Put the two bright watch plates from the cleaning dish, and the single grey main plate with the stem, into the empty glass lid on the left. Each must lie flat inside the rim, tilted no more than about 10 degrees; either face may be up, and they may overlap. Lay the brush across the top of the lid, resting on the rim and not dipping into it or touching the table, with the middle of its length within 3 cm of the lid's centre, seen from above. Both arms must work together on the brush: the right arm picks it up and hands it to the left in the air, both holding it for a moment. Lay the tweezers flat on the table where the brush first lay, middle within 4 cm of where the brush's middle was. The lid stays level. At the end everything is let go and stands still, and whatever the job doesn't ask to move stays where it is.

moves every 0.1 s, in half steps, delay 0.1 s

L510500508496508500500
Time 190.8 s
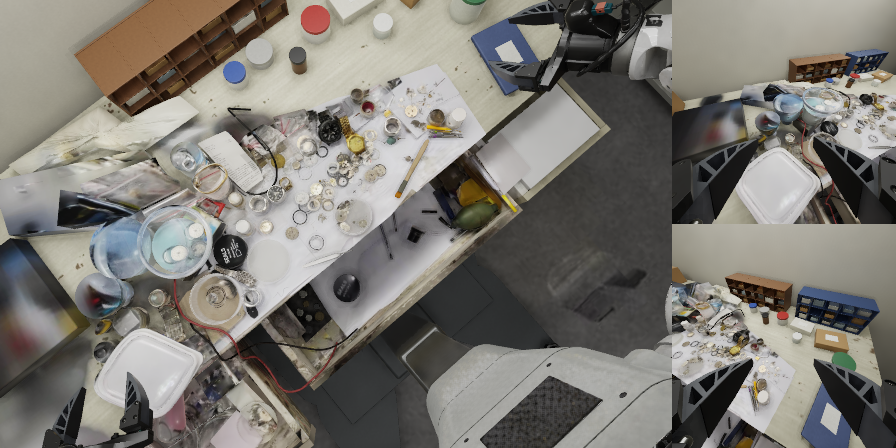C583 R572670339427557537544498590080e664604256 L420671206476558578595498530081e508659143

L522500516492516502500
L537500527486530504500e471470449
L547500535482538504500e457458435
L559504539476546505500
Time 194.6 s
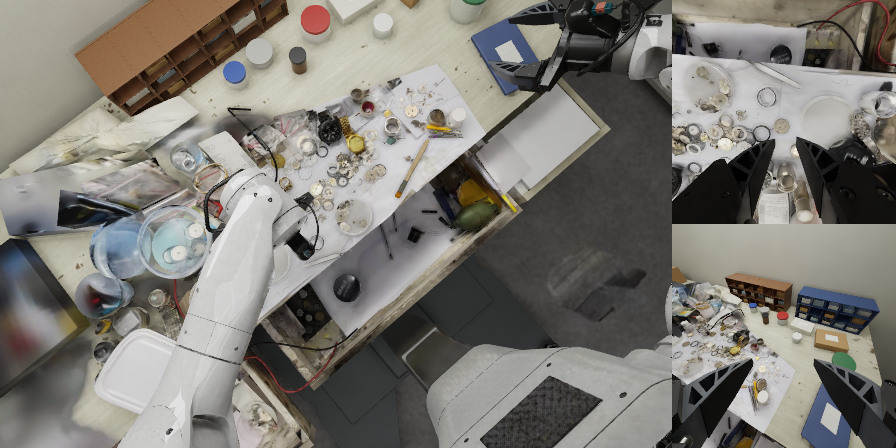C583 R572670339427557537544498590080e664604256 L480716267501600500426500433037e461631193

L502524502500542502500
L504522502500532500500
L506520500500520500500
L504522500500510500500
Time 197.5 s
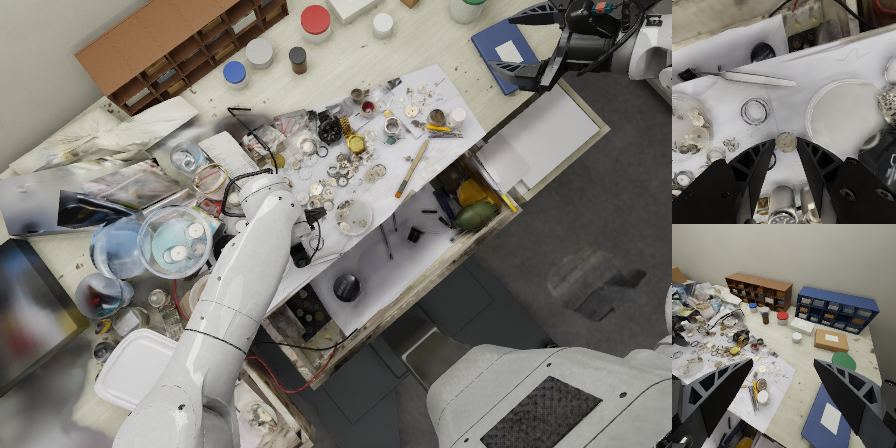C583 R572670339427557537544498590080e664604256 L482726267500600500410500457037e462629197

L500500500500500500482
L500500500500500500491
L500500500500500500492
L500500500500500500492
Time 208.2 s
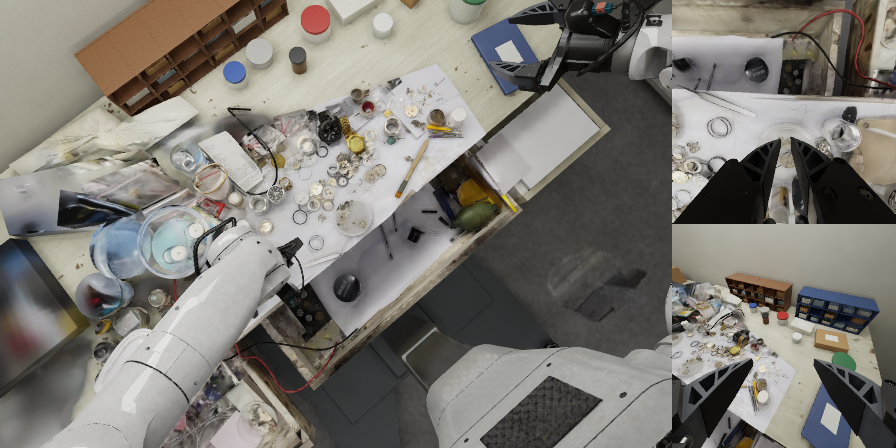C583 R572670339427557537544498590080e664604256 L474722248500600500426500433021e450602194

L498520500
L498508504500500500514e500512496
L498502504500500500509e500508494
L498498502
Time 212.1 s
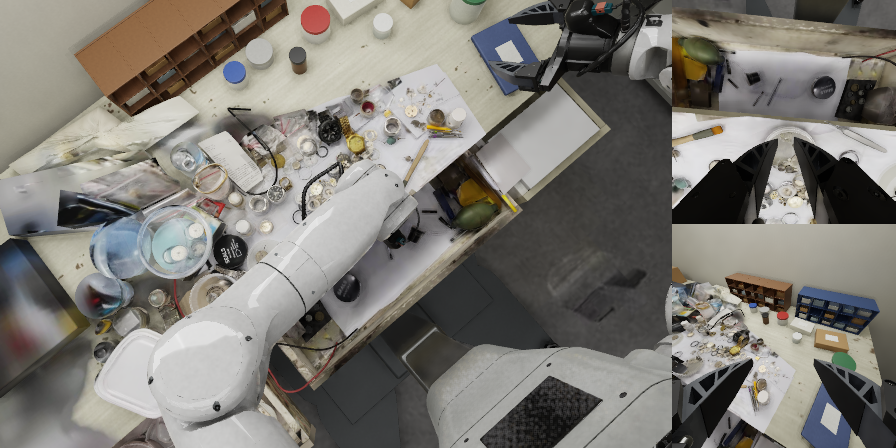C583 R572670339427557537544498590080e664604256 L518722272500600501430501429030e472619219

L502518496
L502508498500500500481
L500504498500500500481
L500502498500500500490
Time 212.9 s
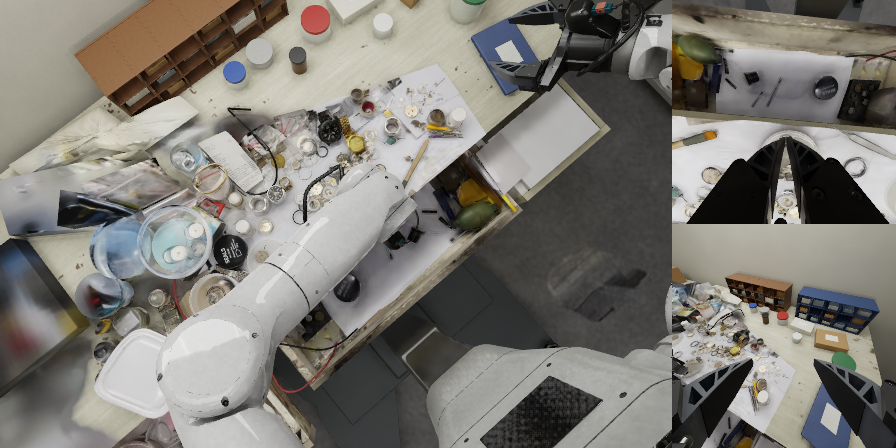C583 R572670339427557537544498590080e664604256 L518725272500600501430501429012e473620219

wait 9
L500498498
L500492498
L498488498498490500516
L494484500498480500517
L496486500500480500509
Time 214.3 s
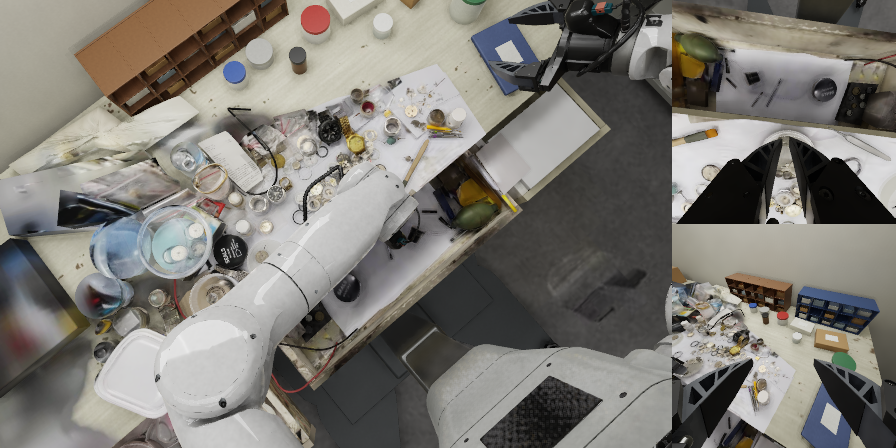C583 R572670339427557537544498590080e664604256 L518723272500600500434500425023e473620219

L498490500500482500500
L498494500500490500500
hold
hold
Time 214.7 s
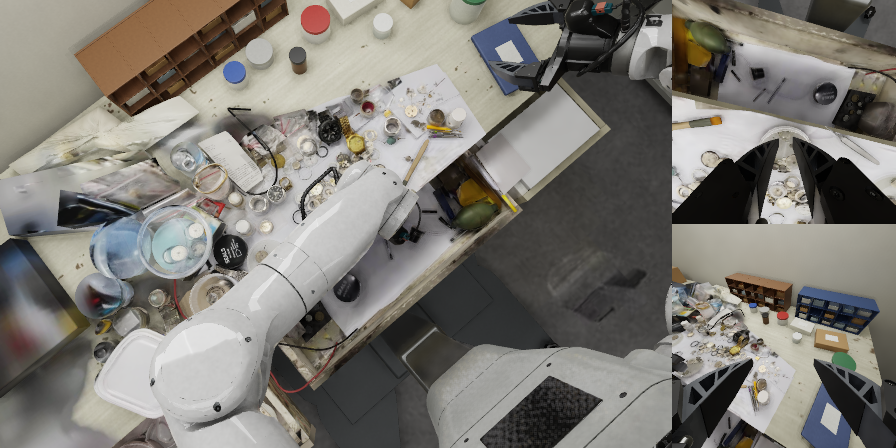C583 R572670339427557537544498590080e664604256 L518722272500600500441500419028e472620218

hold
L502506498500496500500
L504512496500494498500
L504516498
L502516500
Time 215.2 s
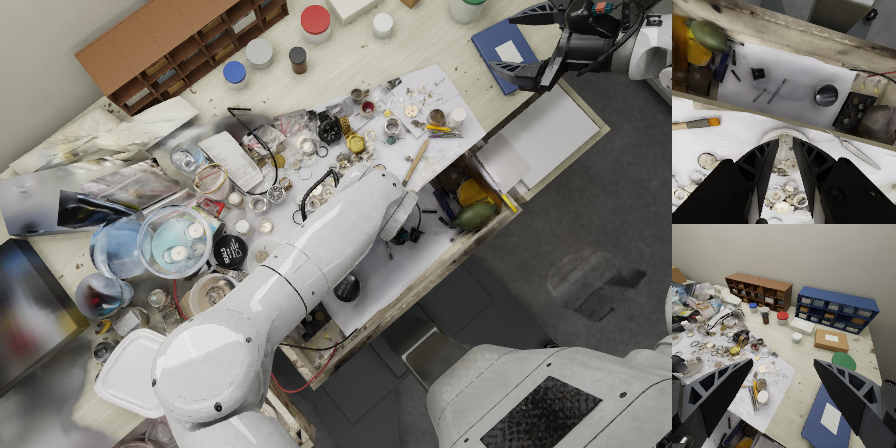C583 R572670339427557537544498590080e664604256 L518723272500600500443500418028e473621218

L502510500
L502504498
hold
hold
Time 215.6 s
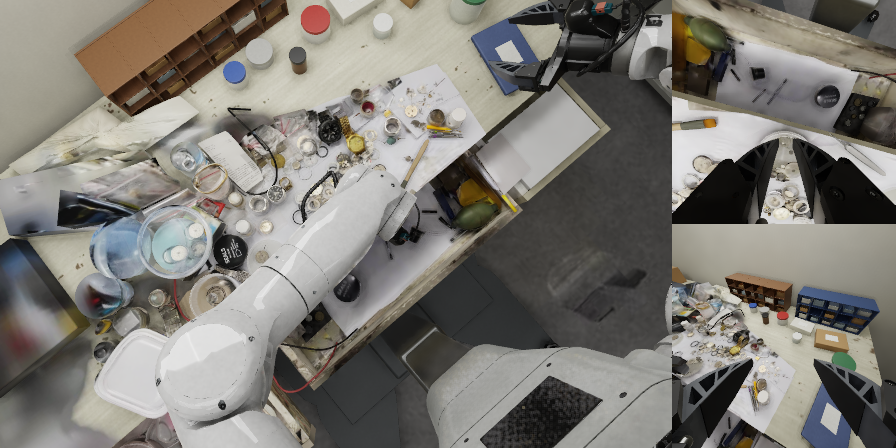C583 R572670339427557537544498590080e664604256 L518725272501600500444500417028e473622218

hold
L500504502
L500508502
L500510500
L502510498
L502506498
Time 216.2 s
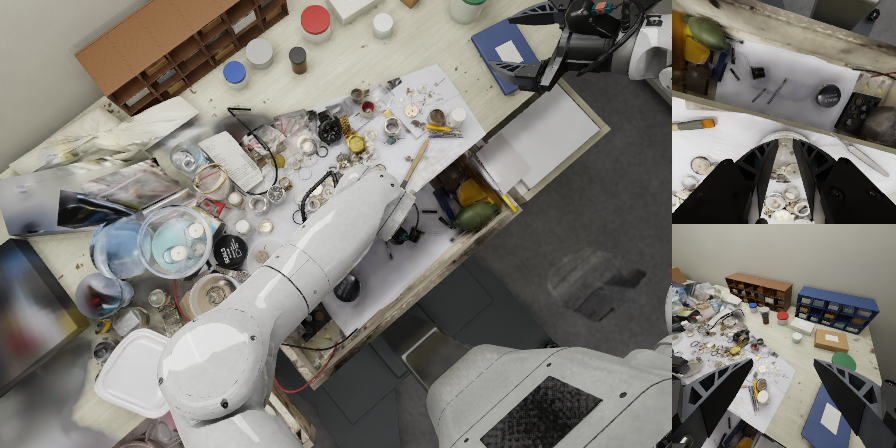C583 R572670339427557537544498590080e664604256 L518725272501600500443500418028e473622218

L500504498
L500502498
hold
L500500498
hold
hold
L500500500
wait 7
L500500500500500500483
L500500500500500500483
L500500500500500500491
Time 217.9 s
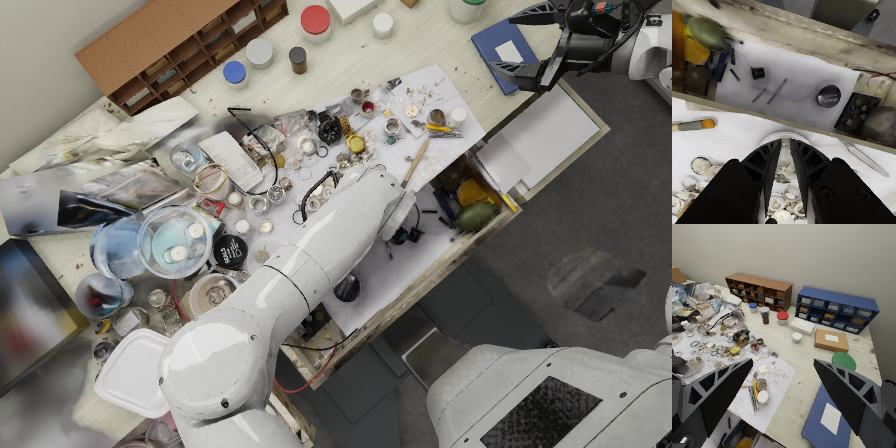C583 R572670339427557537544498590080e664604256 L518725272501600500443500418020e474622218

L500500500500500500495
L500500500500500500495
L500500500500500500495
L500500500500500500505
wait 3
L500480500
L500462500
L480454496
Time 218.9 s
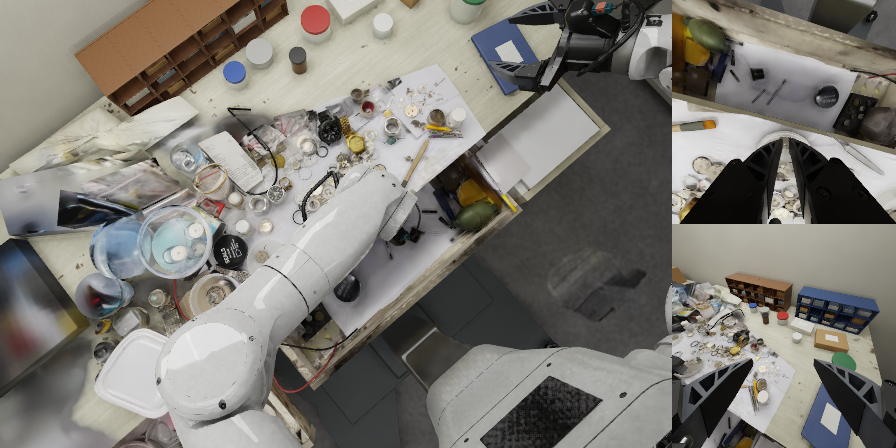C583 R572670339427557537544498590080e664604256 L518724271500600499443500418017e473622218

L460458489502502500500
L423476476
L399490466500502500500
L379498459500502502500
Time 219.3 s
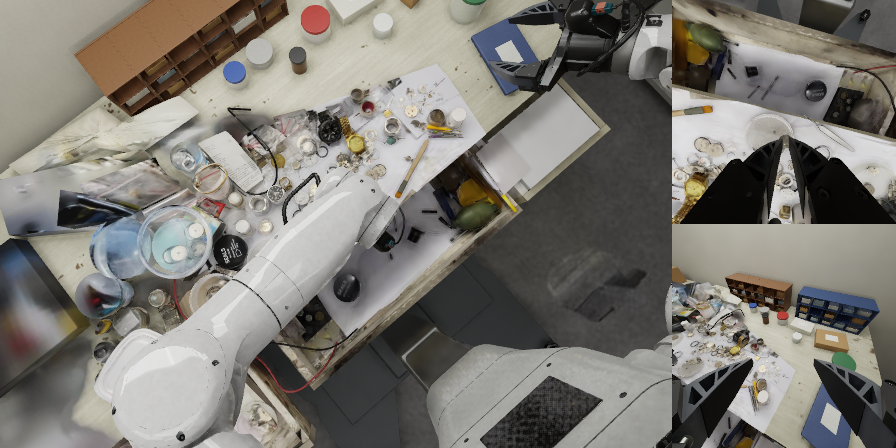C583 R572670339427557537544498590080e664604256 L512717269501600500442501419017e466616214

L377498457e444492415
L381498457500502502500e454496415
L391500456
L413508468502500500500
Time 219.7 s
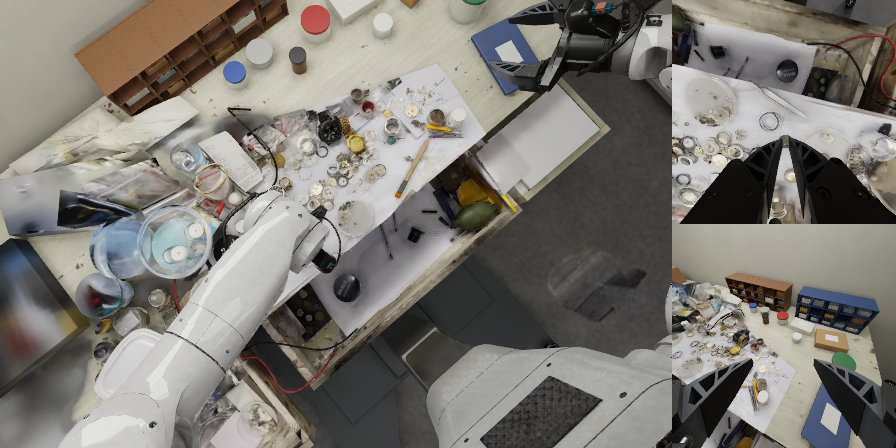C583 R572670339427557537544498590080e664604256 L485717259500600500439500421017e455613197

L429516478
L464528487
L486538494
L502532496
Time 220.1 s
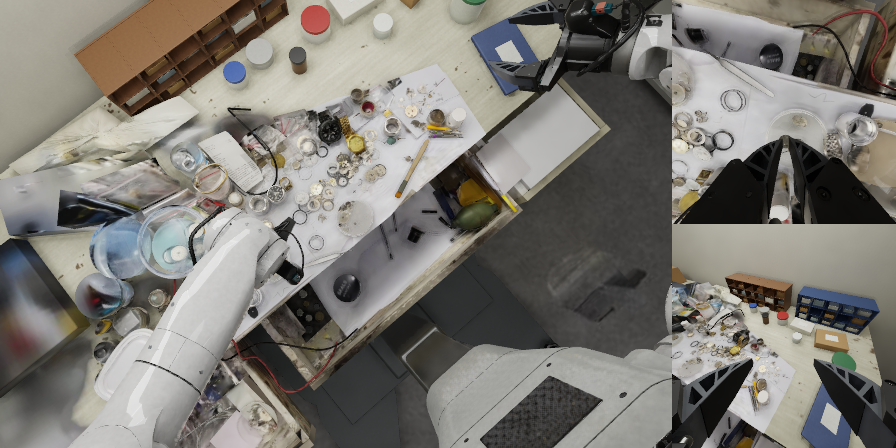C583 R572670339427557537544498590080e664604256 L473721255500600501440501420017e452613191

L502522498
L502510500500502500514e504514498
L502504500500502500510e502512496
hold
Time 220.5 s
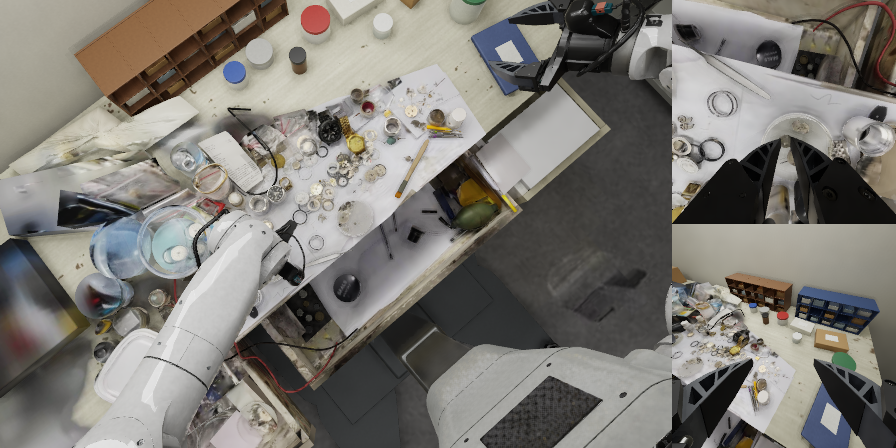C583 R572670339427557537544498590080e664604256 L474725255500600500439500421025e453615192

hold
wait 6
R496506496500494498500 L500482500
R494512492502486496500 L500464500
R490520486502478492500 L506446504
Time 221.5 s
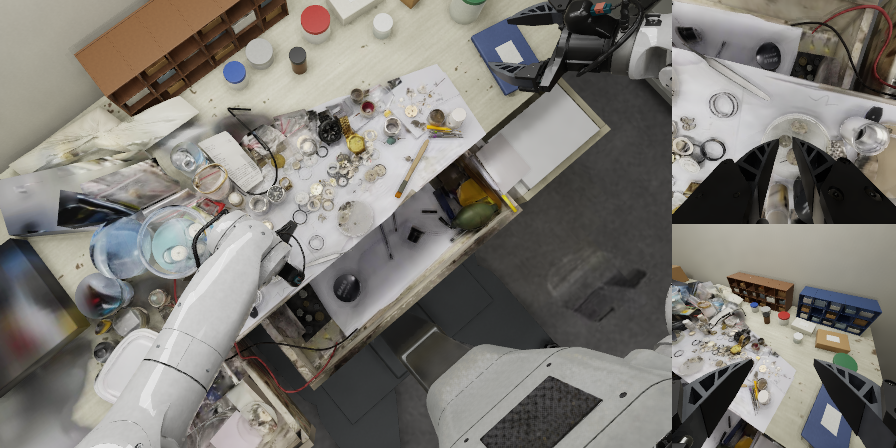C583 R572670338426557535541497591080e663603258 L474723254500600500439500421027e452615190

R486526482502474490500 L512438504
R482532478502466488500 L514454506504484492500
R479538474502460486500 L512474506506468486500
R477542474504456486460 L514482502506456480500
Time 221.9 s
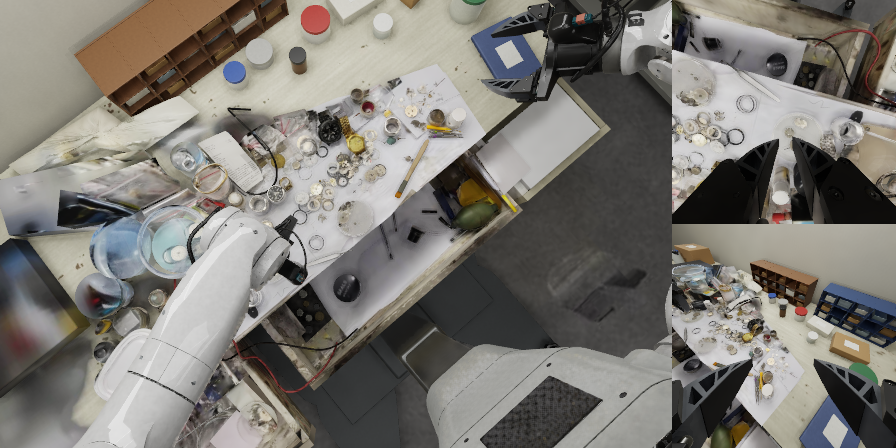C583 R569676334424562519519493598080e661601265 L476713255504600501446503416027e450612187

R475544473504452486460 L522480500505448476500e495520450
R477546472504452484460 L524482499505446476500e499524446
R477546472504452482477 L532486495505446474500
R477546470504452484490 L532486497507446474500
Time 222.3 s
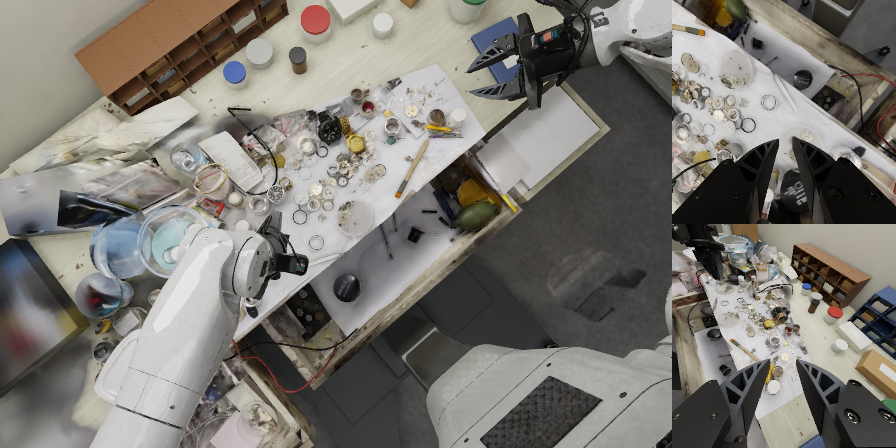C583 R564684328429570495484490598031e653598279 L480709256518598510483513402027e449614178

R475544471504452484500 L528484497507446474500
R477546470504454482500 L530484497505446474507
R475544473504452484500 L530486497505444476507
R477544470504452484500 L532486495505446476500e515526438
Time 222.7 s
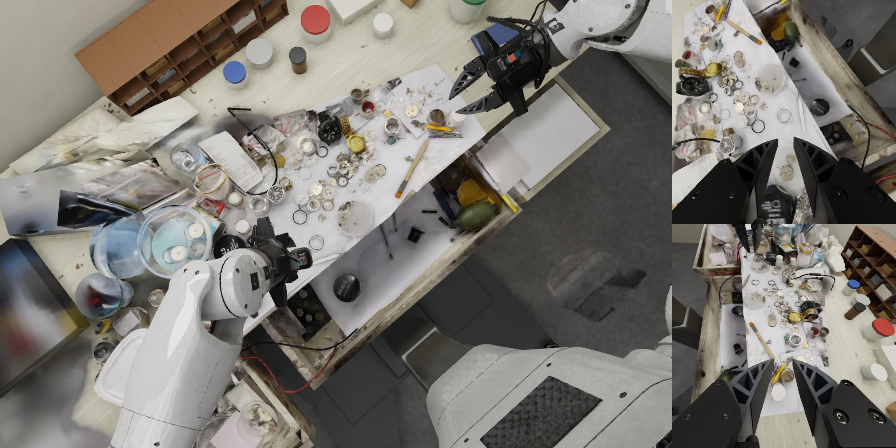C583 R560692323440577477454491588025e642596291 L485706256528593523521518404030e450617169

R477544470504452484500 L532486493505446474500e519528436
R479544472504452484500 L534486493505446474500
R481546476504452484500 L534488491505446474500
R484546480504462486500 L532488493505448474500
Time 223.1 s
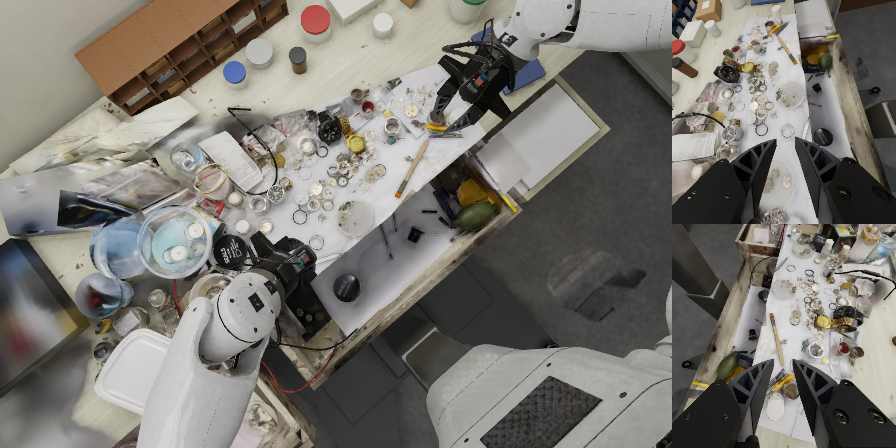C583 R555702317463584460423496563025e624596302 L491701257530585543565515426034e453622155

R488548482504470490500 L532490491503450476500
R494550488500484494500 L528492493504458480500
R496552492 L528494491504468482500
R498540496 L518496494502476488500
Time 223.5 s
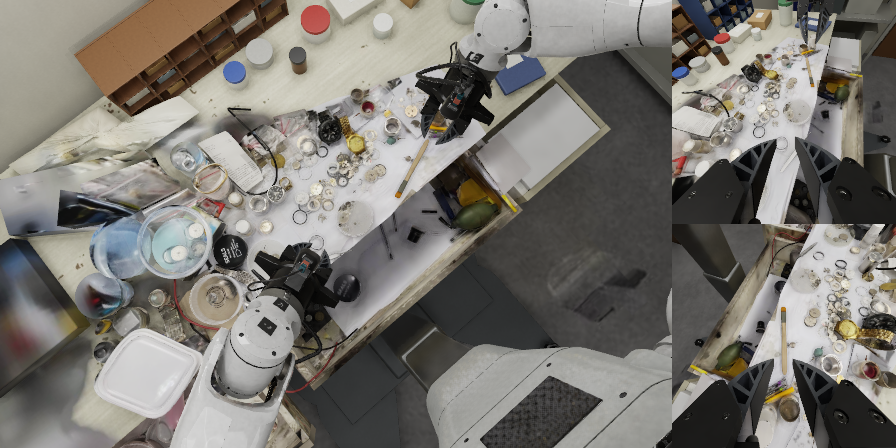C583 R552711314475586456413500549025e612599306 L496699257526578557588505453034e457625147

R500526498 L514498494500484492500e518516482
R500512500 L508500496500492496500e512512490
R498504500 L510500498
R498502500 L506498502
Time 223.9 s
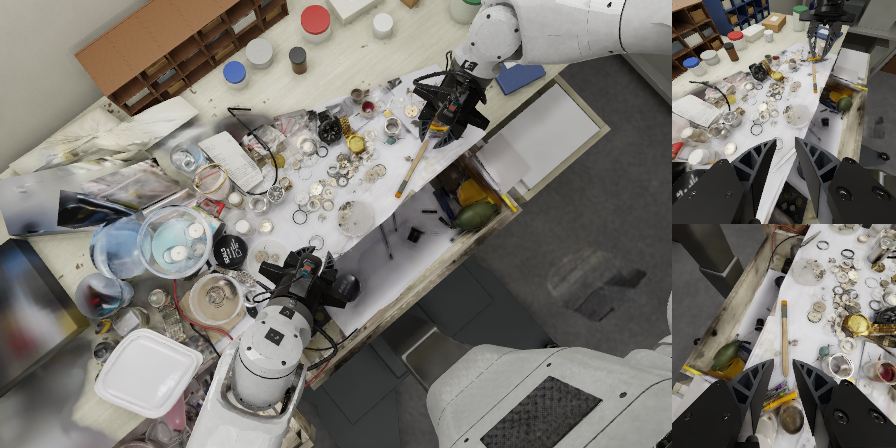C583 R552716314476586456413500549025e609602306 L498698256523577560592501462034e460627143

L504498502
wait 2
R494512490
R488522480502498502500
R490528480
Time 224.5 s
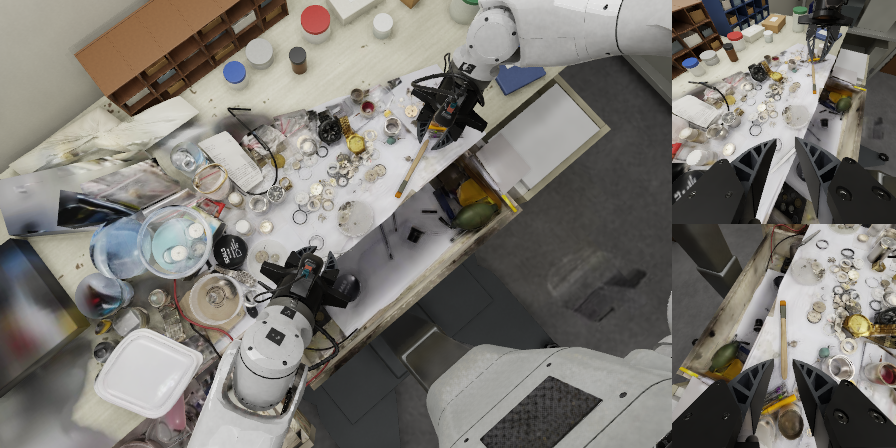C583 R551718313475586456413500549025e608603306 L498698256524577560592501462034e460627143

R494530484
R500530494
R502526498
R502518500
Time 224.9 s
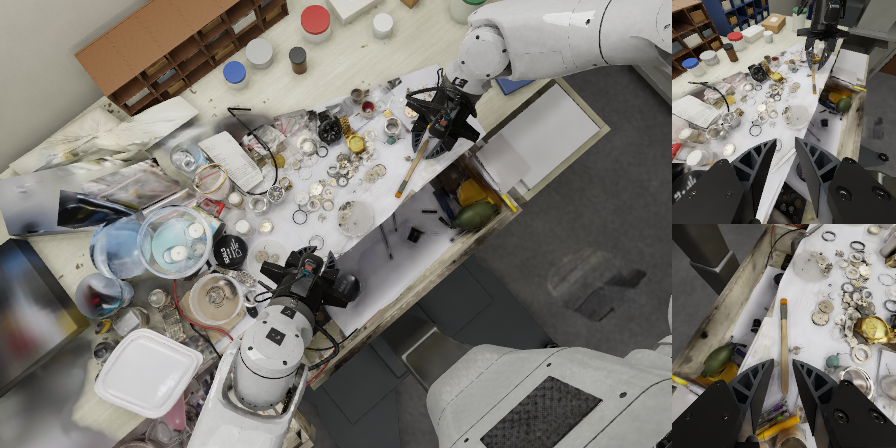C583 R550723310475586456412499548025e605606306 L498698256524577560592501462034e460627143

R500514500
R498506502500498500475
R498502502500498500475
R500500500500498500489
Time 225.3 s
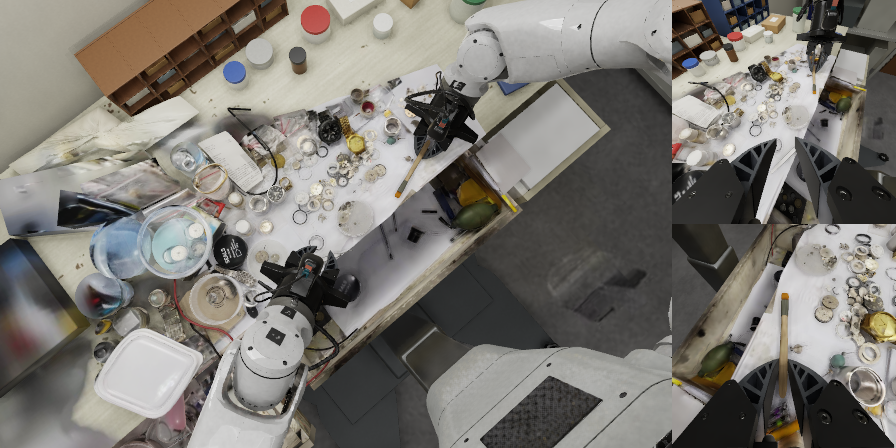C583 R550726310475586456412499548010e604608306 L498698256524577560592501462034e460627143

R502500498500500498491
R502500500500500498491
R500500500500500500491
hold
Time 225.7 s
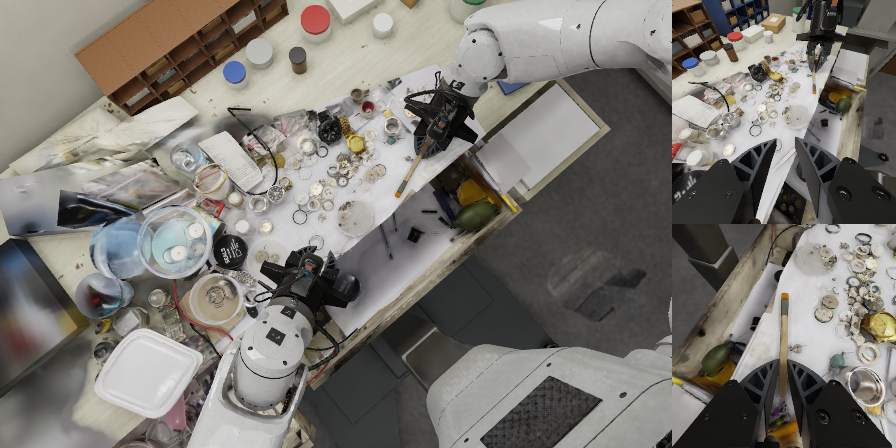C583 R550726310476587456412500548010e604607306 L498698256524577560592501462034e460627143

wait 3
R500482500
R500466500
R498446500500498500491
R496436498
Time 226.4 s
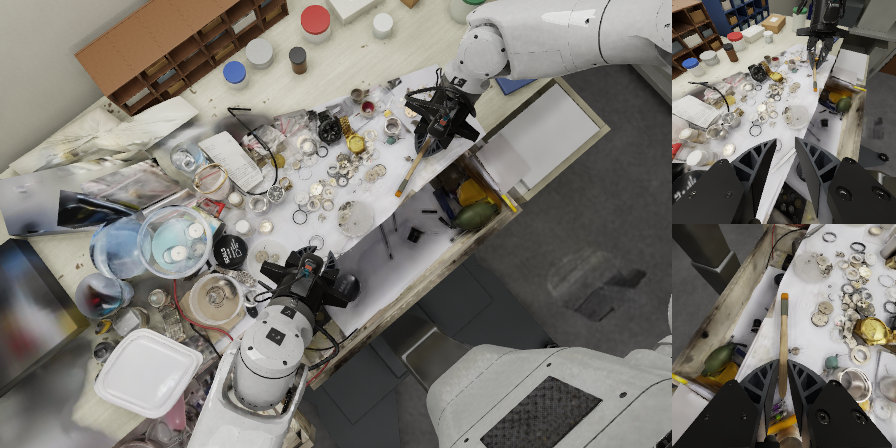C583 R550722310476587456412499548010e605605306 L498698256524577560592501462034e460627143

R476438487
R459446475500496500491
R431462456498492502491
R409476444500492502491
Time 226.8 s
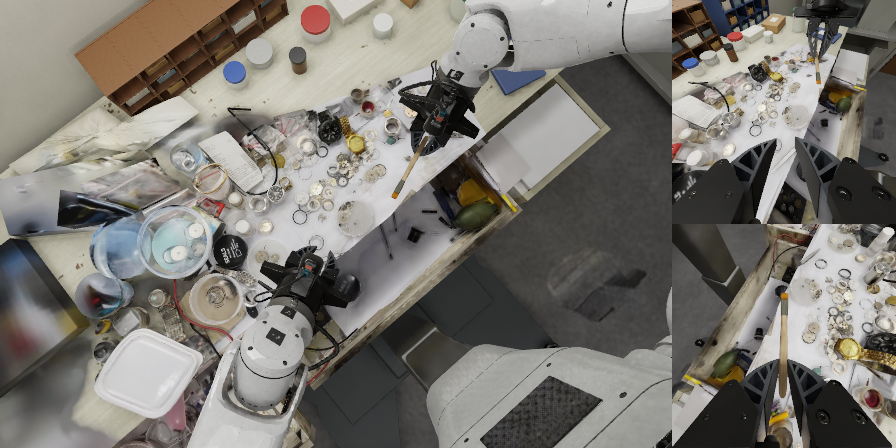C583 R544710306478587456411500546010e607599306 L498698256524577560592501462034e460627143

R401482434500492502491
R399482434498492502491
R405486438498492500491
R411488442500492500491
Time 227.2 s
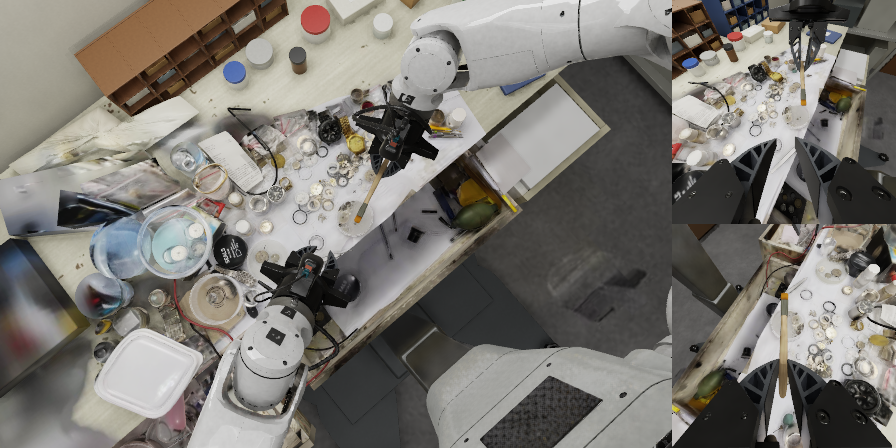C583 R524706294479586454409500541010e596599307 L498698256524577560592501462034e460627143

R431492448500494500491
R447494451
R463496455
R469496451
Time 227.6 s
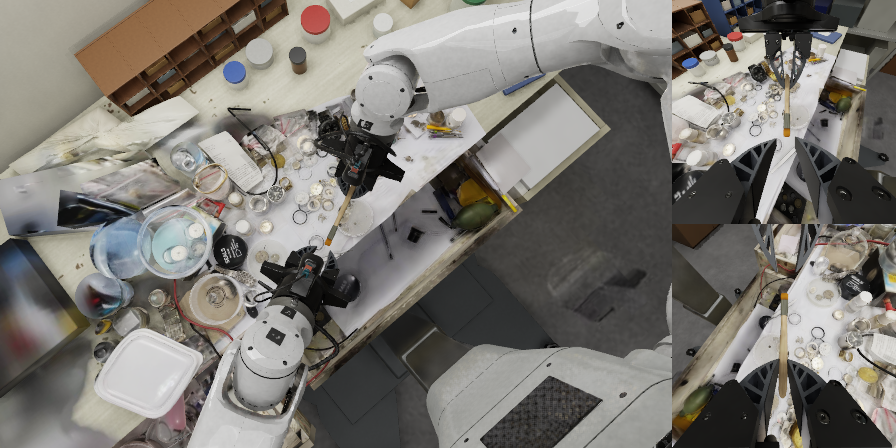C583 R511705284481587454408500539010e585600307 L498698256524577560592501462034e460627143

R479498458
R485500466
R494500482
R498500492
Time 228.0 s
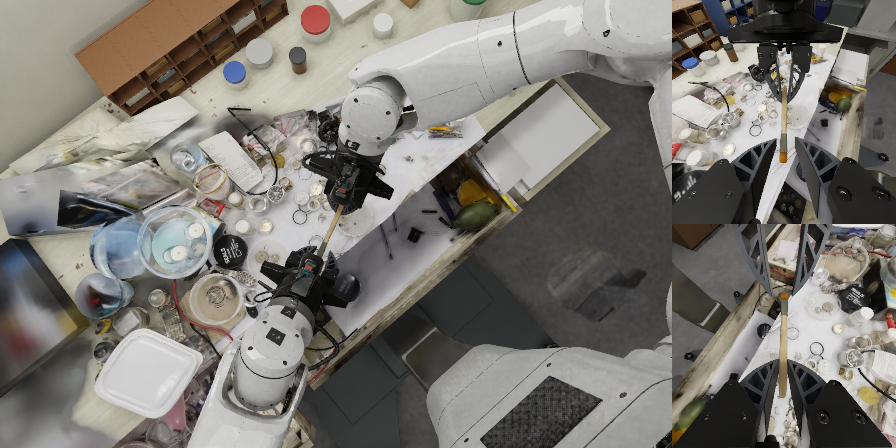C583 R507705277481587454408500538010e582600306 L498698256524577560592501462034e460627144

hold
hold
L504512508
L506522516500502498500
L506526520
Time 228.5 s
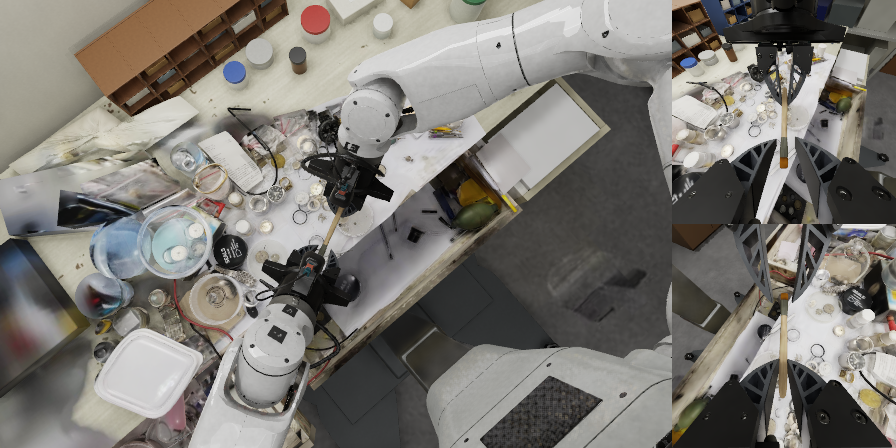C583 R507705276481586454408500538010e582600306 L499700257524576560592501462034e460629145

L504524520
L506520518
L506516516
L504508510500502500467
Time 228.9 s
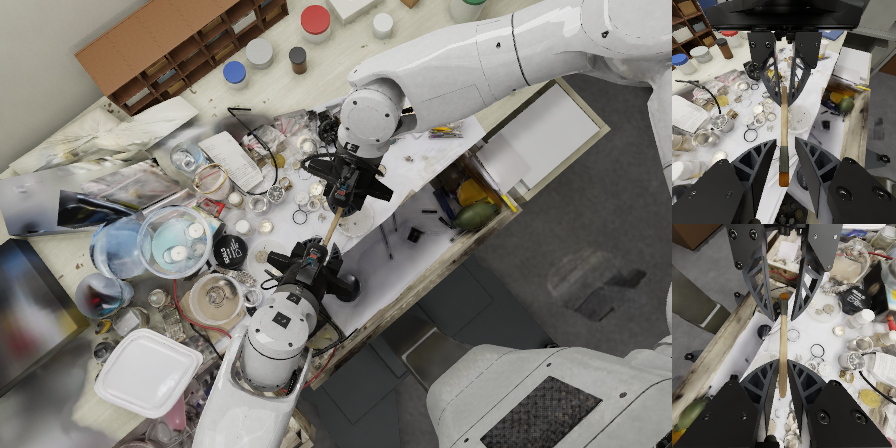C583 R507705276481586454408500538010e581600306 L501704261525576559592500461034e461632148

L500502502500500500467
L496502500500500502482
L500500500500500500493
L500500498500500500493
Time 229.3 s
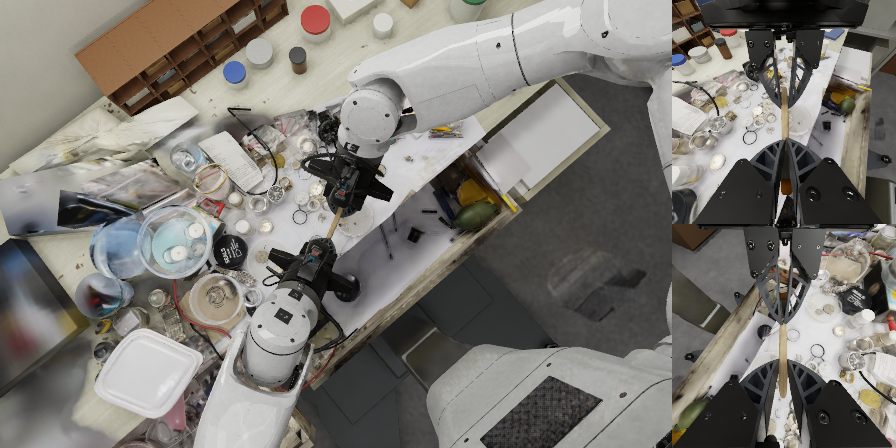C583 R507705276481586453408500538010e581600306 L501705262525576560592500461008e462633149

L500502498500500500493
hold
L500500500
hold
hold
R500498500500498500514
R500498500500498500512
R500500500500500500509
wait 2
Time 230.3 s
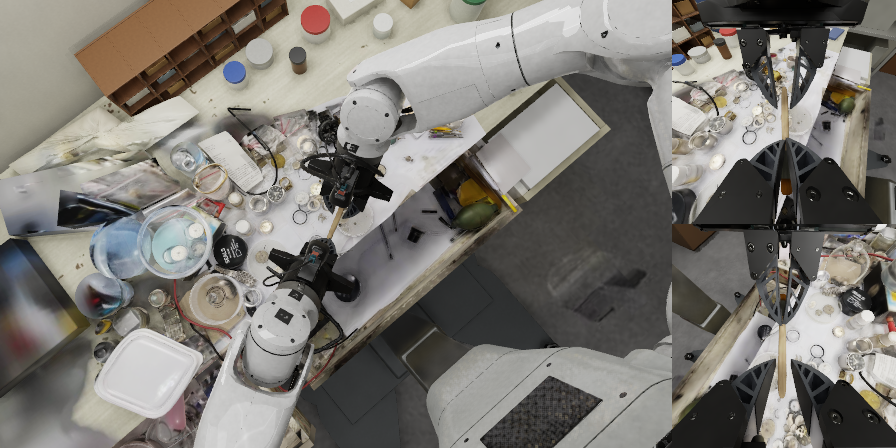C583 R507704276481586453407500538020e582600306 L501705261525576559592500461008e462633149

hold
R506480510
R510460522
R514456522502512500500 L490500484
R518460510504522498500 L483500466
R526482485506542494500 L467506455500492500493
